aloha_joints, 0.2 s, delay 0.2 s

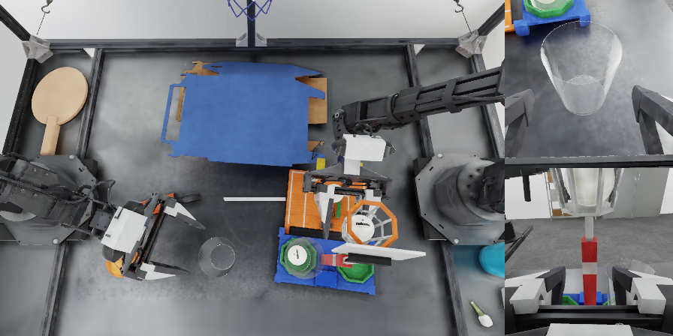R joints -23 17 39 -109 -93 33, -89 -157 150, -99 10 -13, 10 100 -2, 51. L joints -18 -8 66 2 -27 -1, -112 121 100, -27 -82 -50, -95 31 0, 79. Camera -127 0 688, 29 1 -96, 0 -100 -1
[-0.313, -0.148, 1.156, 0.027, -0.479, -0.021, 0.98, -0.405, 0.301, 0.683, -1.897, -1.623, 0.575, 0.63]

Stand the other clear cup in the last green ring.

[-0.311, -0.142, 1.156, 0.028, -0.483, -0.024, 1.00, -0.403, 0.279, 0.692, -1.890, -1.621, 0.568, 0.62]
